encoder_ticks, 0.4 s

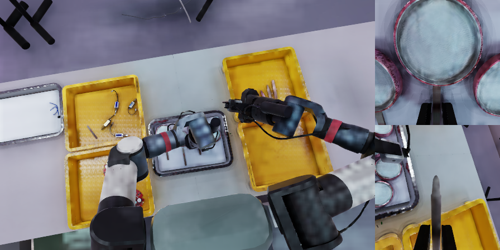R joints -29 -82 33 -125 -50 33 -108, 373 -205 204, 51 42 -75, 86 -27 43, 10. L joints -72 14 -74 -71 50 76 12, 279 -44 19, 0 1 -100, 1 -100 -1, 7. Camera 69 33 1168, 25 -4 -97, -17 -99 -1
1720,1115,2424,624,1480,2421,815,10,1229,2205,1208,1239,2616,2915,2181,7

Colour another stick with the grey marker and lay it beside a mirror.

1720,1115,2424,624,1480,2421,815,0,1230,2204,1208,1239,2615,2915,2180,22
